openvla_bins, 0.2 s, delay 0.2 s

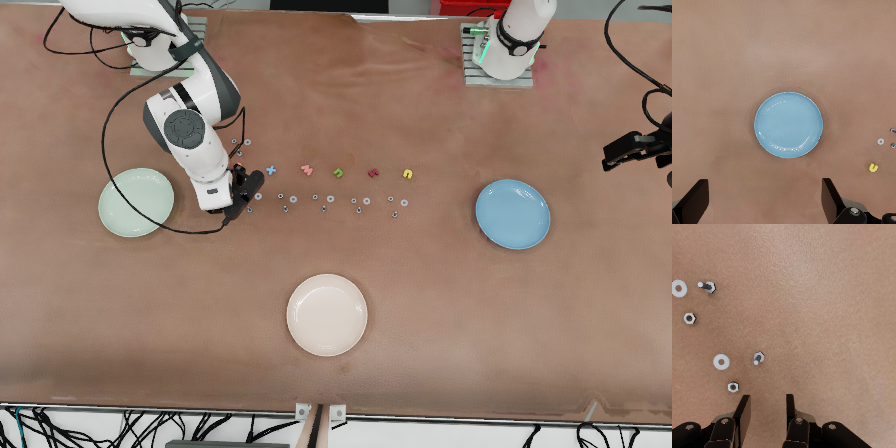R -264 -60 1017, -1 30 96, -54 80 -25, 32. L 504 -101 685, 2 25 97, -100 5 0, 89. Camera 1033, 1 -31 -95

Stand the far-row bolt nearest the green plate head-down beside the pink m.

129 128 130 128 127 127 91 128 128 128 128 128 128 255
